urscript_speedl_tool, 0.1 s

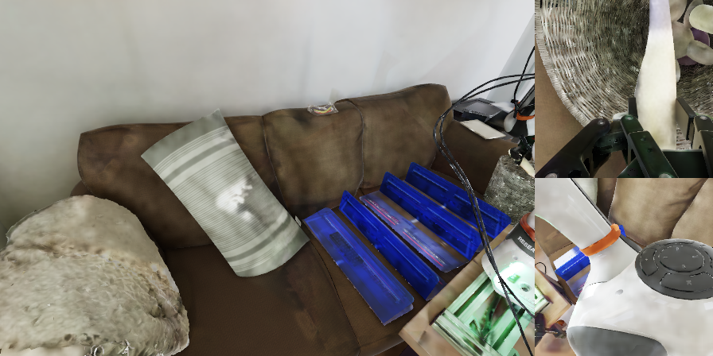R 1098 523 916, 39 91 11, -89 41 -22, 40. Camera 883, 3 59 81, 100 -5 0

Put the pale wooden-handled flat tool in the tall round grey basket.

speedl(in_tool([0.019, -0.026, 0.134, -0.38, -0.22, 0.32]), a=5)
rq_move(255)
